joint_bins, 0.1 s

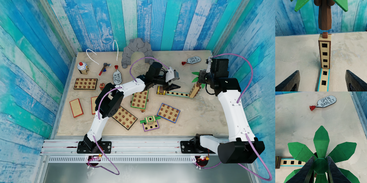R joints 1 67 71 -48 7 6, 332 -323 267, 71 -12 -70, -16 -99 1, 15. L joints -45 127 95 9 42 19, 345 -200 169, 0 -96 -29, -100 1 -4, 59. Camera -152 25 943, 49 2 -87, 0 -100 -2

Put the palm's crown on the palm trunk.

128 128 126 130 128 128 0 128 128 128 128 128 128 168
